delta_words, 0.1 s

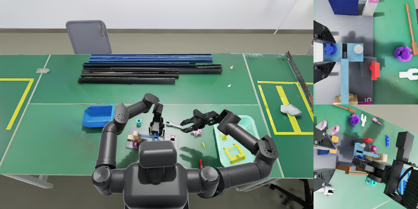R 167 1159 561, -75 67 3, 3 -1 100, 38. L -9 1286 565, -6 97 -25, -99 -2 17, 36. Camera 1384, 0 84 54, 100 1 0

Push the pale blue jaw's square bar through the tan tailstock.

R right 0 tipaway 0 open 1 L left 4 up 1 away 1 tipaway 0 close 36
